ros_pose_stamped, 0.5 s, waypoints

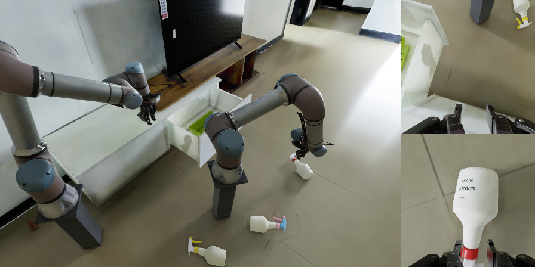R 219 -1032 116, 0 0 -100, -29 96 1, 36. L 333 -49 541, -8 -9 -99, -80 60 1, 36. Camera -603 -117 1314, 70 -16 -69, -22 -98 0
right_pose: {position: {x: 0.2185, y: -1.0321, z: 0.1156}, orientation: {x: 0.149, y: -0.989, z: -0.003, w: 0.000}}
right_gripper: {position: 0.0362}
left_pose: {position: {x: 0.3328, y: -0.0493, z: 0.5411}, orientation: {x: 0.445, y: -0.893, z: 0.023, w: 0.054}}
left_gripper: {position: 0.0359}

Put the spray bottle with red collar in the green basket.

right_pose: {position: {x: 0.2142, y: -1.0305, z: 0.1094}, orientation: {x: 0.148, y: -0.989, z: -0.004, w: 0.000}}
right_gripper: {position: 0.0364}
left_pose: {position: {x: 0.3329, y: -0.0492, z: 0.5411}, orientation: {x: 0.445, y: -0.893, z: 0.023, w: 0.054}}
left_gripper: {position: 0.0358}
